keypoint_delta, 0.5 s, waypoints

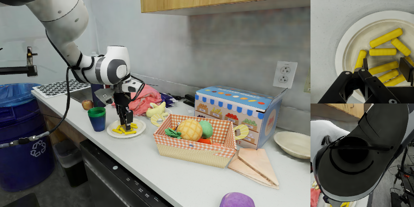R -146 404 732, -1 100 0, -53 0 85, 56. Camera 432, -1 38 92, 100 3 0

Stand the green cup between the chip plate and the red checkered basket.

R496461500498500503503500495
